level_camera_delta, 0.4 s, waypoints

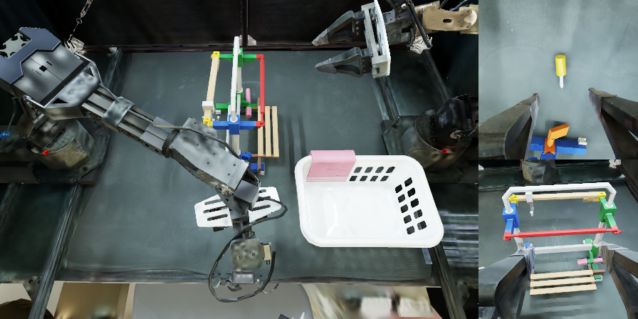R 145 374 442, -94 33 8, 8 -1 100, 59. L -14 587 190, 1 100 0, -98 1 -21, 46. Camera 674, -2 87 50, 100 2 0

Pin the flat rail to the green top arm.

R500500500500500500501 L500548500500500501488
